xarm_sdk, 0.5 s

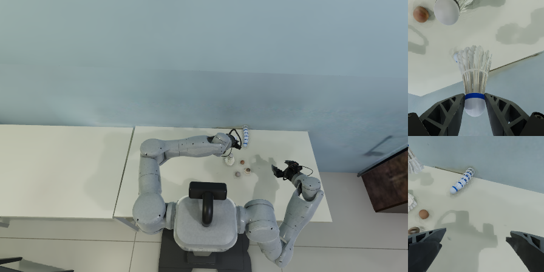R 362 -415 133, 76 28 -58, 36 -93 2, 79. L 496 -155 163, 56 -40 -72, 58 82 0, 22. Camera -156 17 1245, 52 1 -85, 5 -100 2
right.set_servo_cartesian([361.6, -415.4, 133.2, 178.1, -54.4, 22.6])
right.set_gripper_position(850)
left.set_servo_cartesian([496.2, -155.4, 163.4, -179.9, 43.9, 144.8])
left.set_gripper_position(236)

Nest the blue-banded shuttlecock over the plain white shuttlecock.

left.set_servo_cartesian([473.5, -151.3, 186.7, -180.0, 43.0, 144.8])
left.set_gripper_position(115)
